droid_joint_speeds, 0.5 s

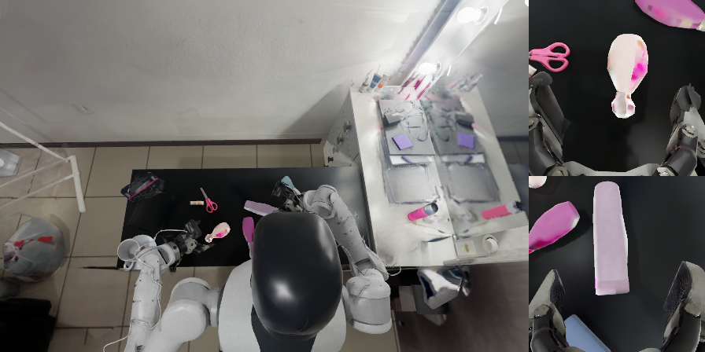R joints -65 -64 62 -110 -37 -24 76, 379 -21 115, 17 70 -70, 90 -39 -17, 101. L joints 133 -57 -119 -122 65 -56 -13, 253 287 101, 50 -65 -57, -81 -59 -4, 101. Camera 67 42 1259, 36 -1 -93, -2 -100 0

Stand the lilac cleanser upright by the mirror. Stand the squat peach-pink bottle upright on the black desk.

[0.13, 0.05, -0.17, 0.10, 0.10, 0.01, -0.02, 0.17, 0.02, 0.23, 0.08, 0.09, -0.01, 0.03, 0.15, 0.16]
